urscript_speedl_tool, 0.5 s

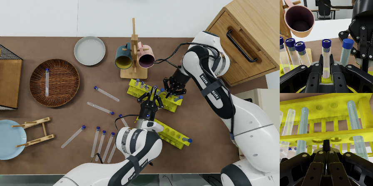R 162 793 116, -36 73 -58, 85 0 -53, 0. L 89 768 141, 28 23 93, 96 0 -28, 15. Camera 897, 2 99 16, 100 -2 0

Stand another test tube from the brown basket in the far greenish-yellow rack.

speedl(in_tool([0.000, 0.000, 0.000, 0.00, 0.00, 0.00]), a=5) # right
rq_move(255) # right
speedl(in_tool([0.013, -0.001, -0.007, 0.00, 0.01, 0.01]), a=5) # left
rq_move(169) # left
